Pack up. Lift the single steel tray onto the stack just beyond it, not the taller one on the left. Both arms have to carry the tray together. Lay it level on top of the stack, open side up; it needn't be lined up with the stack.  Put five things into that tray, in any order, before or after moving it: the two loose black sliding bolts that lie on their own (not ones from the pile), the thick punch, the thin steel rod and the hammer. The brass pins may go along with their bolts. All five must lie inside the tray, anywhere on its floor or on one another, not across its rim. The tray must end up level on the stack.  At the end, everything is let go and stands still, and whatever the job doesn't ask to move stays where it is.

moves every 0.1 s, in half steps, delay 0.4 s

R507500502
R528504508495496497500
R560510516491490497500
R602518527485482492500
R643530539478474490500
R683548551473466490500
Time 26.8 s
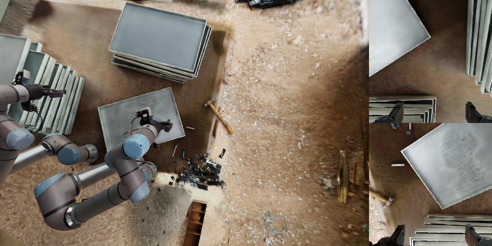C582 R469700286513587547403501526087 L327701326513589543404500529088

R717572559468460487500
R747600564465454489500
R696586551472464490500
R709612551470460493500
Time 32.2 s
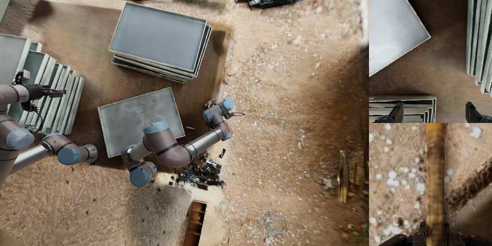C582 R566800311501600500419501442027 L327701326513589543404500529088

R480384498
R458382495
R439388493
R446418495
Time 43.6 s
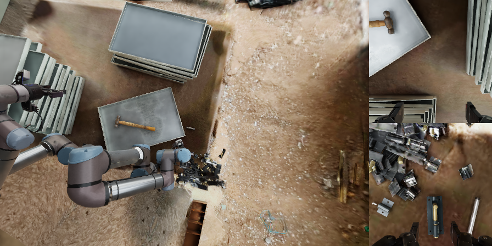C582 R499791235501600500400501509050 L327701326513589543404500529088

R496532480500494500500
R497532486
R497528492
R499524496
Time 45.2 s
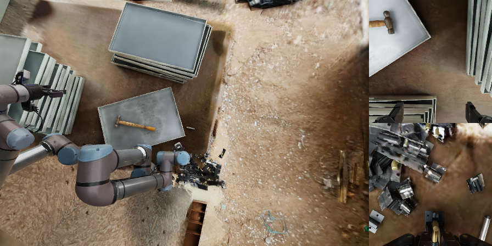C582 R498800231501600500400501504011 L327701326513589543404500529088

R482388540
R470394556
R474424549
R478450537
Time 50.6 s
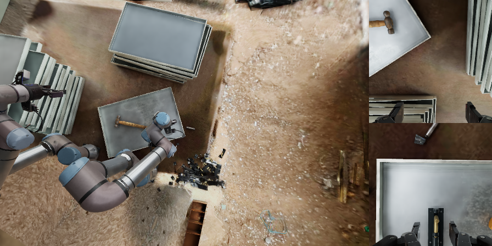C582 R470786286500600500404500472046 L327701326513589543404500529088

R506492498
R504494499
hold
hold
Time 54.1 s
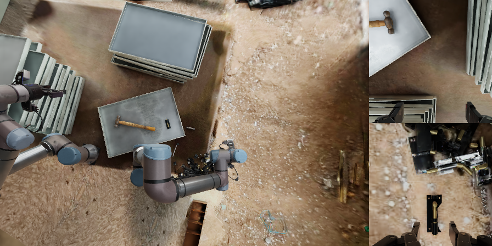C582 R576790235500600500413500549046 L327701326513589543404500529088

hold
R494508496500498500484
R490518489500498500484
R486528484500496500484
R487530481
R486532477
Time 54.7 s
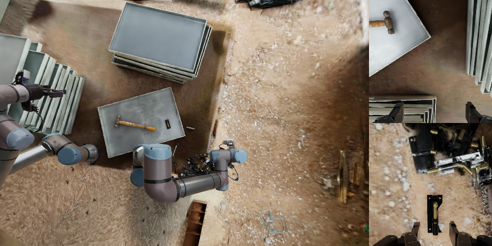C582 R576790235500600500413500549046 L327701326513589543404500529088

R484534478
R484534478498498501500
R488534483
R492534488
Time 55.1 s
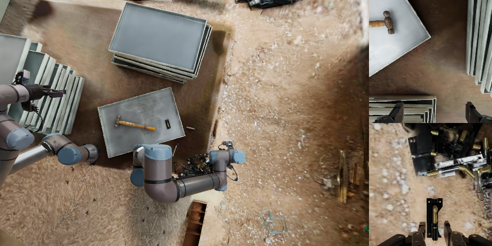C582 R575793234501600500412500547030 L327701326513589543404500529088

R496530493
R496526495
R497520497
R497516497
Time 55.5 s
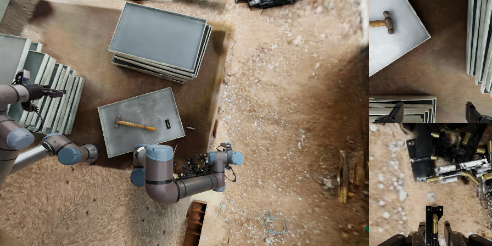C582 R573797231500600500412501547030 L327701326513589543404500529088

R499510498500500500470
R499508498500500500470
R499504498500500500470
hold
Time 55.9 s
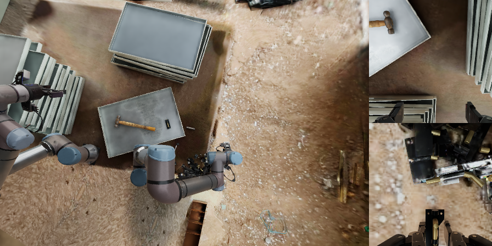C582 R573800231500600499412501547030 L327701326513589543404500529088

R497498499500498500484
R497498499500498500489
R497476499501500502489
R497456499501500502489
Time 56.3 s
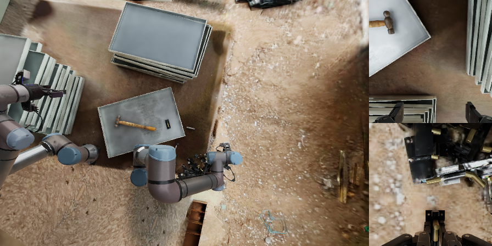C582 R573800231501600499412501547011 L327701326513589543404500529088

R489418506
R485388513
R467386528
R451392542
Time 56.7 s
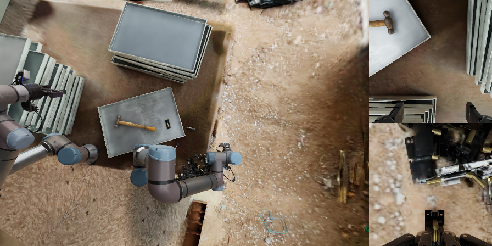C582 R573800231500600499411500546011 L327701326513589543404500529088

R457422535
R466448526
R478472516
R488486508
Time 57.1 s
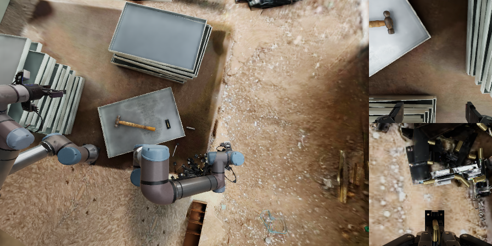C582 R570788233500600500411500546011 L327701326513589543404500529088

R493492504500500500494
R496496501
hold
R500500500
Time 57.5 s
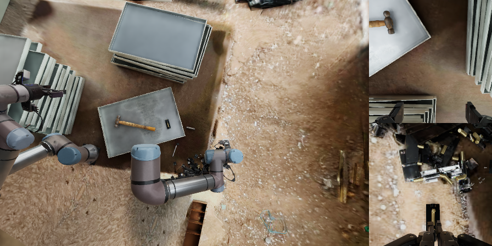C582 R567782236500600500411500546000 L327701326513589543404500529088

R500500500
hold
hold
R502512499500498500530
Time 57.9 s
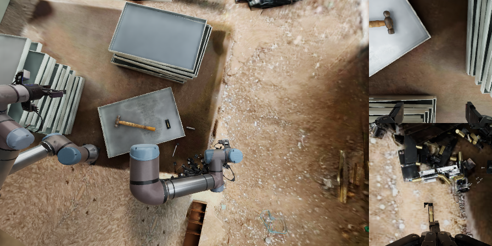C582 R566781236500600500411500546000 L327701326513589543404500529088

R502524499500498500530
R504536499500496500530
R504546499500496500530
R505548496500496500515
R505550496
R505552496500496500500
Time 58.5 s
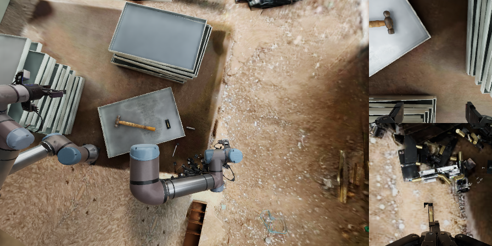C582 R566782236500600500411500546015 L327701326513589543404500529088

R505552496
R505552496500496500500
R505552496
R503550497500496500500
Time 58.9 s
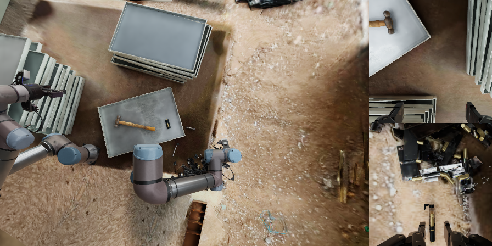C582 R567788236500600500410500545030 L327701326513589543404500529088

R503548497
R501544497
R501536497
R502530499
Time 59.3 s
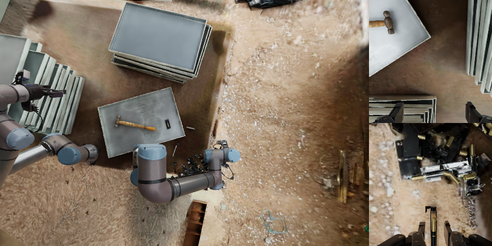C582 R567794236500600500410500543030 L327701326513589543404500529088

R502522499
R502518499
R500512500500500500470
R500508500500500500470
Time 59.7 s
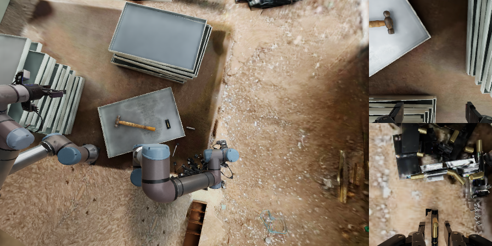C582 R567799236500600500409500542030 L327701326513589543404500529088

R499506498500500500470
R499502498
R500500500500500500485
R500498500500500500489
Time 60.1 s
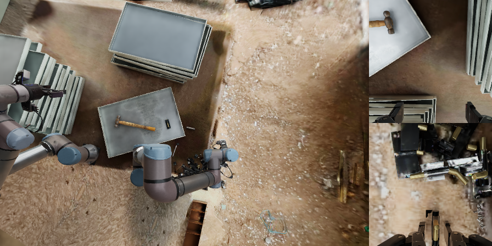C582 R567800236500600500409500542030 L327701326513589543404500529088

R500478500500500500489
R500456500500500500489
R491420505
R485388513
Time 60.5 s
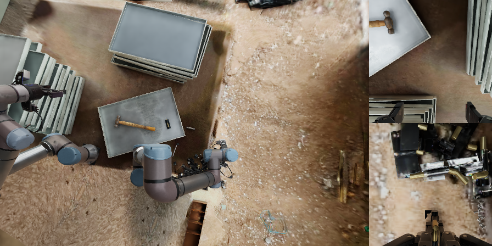C582 R567800236500600500409500542011 L327701326513589543404500529088

R469386527
R452392539
R459420535
R468448525
R480472515
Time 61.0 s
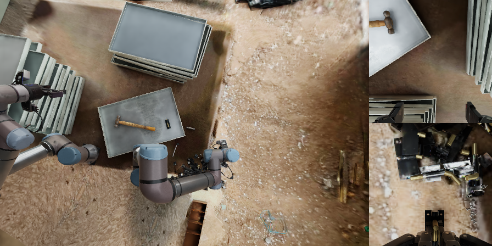C582 R566791236500600500409500542011 L327701326513589543404500529088

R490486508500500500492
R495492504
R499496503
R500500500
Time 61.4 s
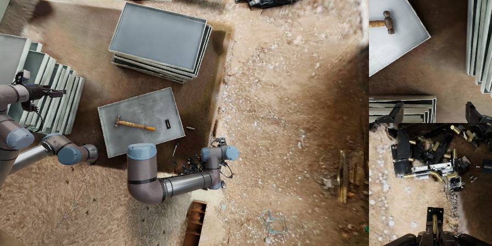C582 R561782240500600500409500542001 L327701326513589543404500529088

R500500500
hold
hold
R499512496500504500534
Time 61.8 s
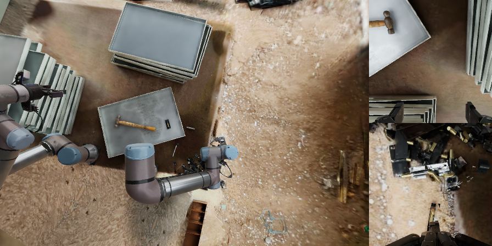C582 R561781241500600500409500542000 L327701326513589543404500529088

R500524494500510500534
R499534490500514500534
R499538490500514500534
R498542488500516500519
R498544488500516500500
R498544488500516500500
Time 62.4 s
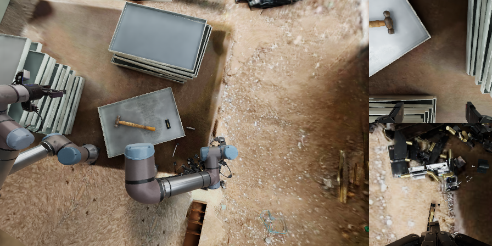C582 R561783240500600500410500544014 L327701326513589543404500529088

R498542488500516500500
R497534491500514500500
R497532492500510500494
R499530496500506500494
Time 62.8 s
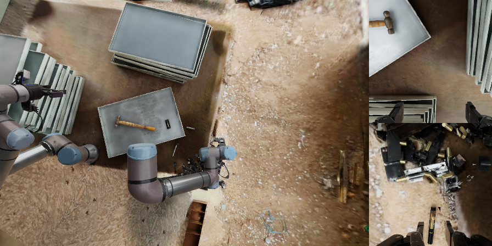C582 R560787239500600500413500550034 L327701326513589543404500529088

R501528497500504500494
R501528497
R501526497
R501524497
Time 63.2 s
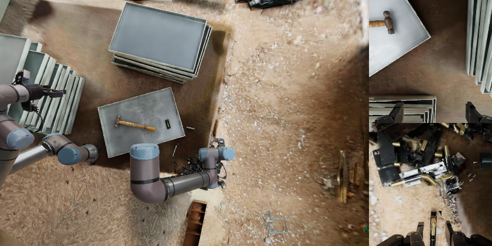C582 R560791238500600500416501555034 L327701326513589543404500529088

R501524497
R502520499
R502520499
R500518500
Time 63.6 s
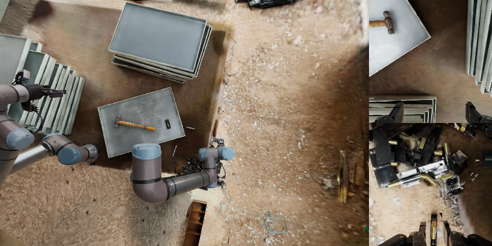C582 R560794238500600500417501555028 L327701326513589543404500529088

R500516500
R500514500
R500514500
R500512500
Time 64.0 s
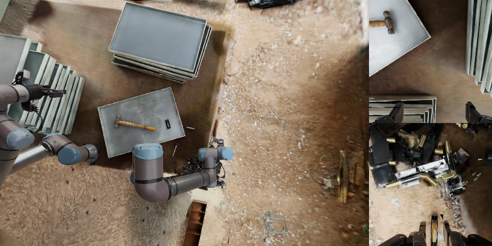C582 R560796238500600500417501555028 L327701326513589543404500529088

R500512500
R500512500
R502512499
R502510499
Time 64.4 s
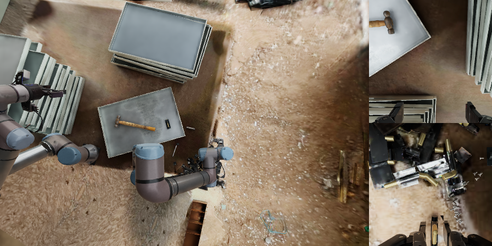C582 R560798238500600500417501555028 L327701326513589543404500529088

R502510499
R499510498
R499512498
R499510498
